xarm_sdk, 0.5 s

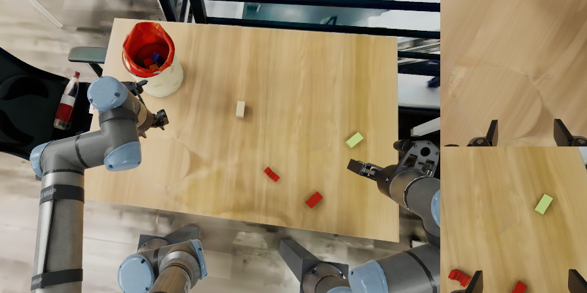R 385 -304 301, 33 4 -94, -19 -97 -11, 87. L 440 325 220, -1 0 -100, 51 -86 0, 61. Camera 266 29 1027, 18 9 -98, 13 -99 -7
right.set_servo_cartesian([385.4, -303.9, 301.2, -173.1, -18.4, -13.3])
right.set_gripper_position(848)
left.set_servo_cartesian([440.4, 325.4, 220.3, -179.7, 0.4, 30.7])
left.set_gripper_position(587)

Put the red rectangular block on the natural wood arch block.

right.set_servo_cartesian([336.2, -254.4, 135.5, -175.1, -4.5, -31.7])
right.set_gripper_position(849)
left.set_servo_cartesian([440.6, 325.4, 220.5, -179.8, 0.3, 30.9])
left.set_gripper_position(583)
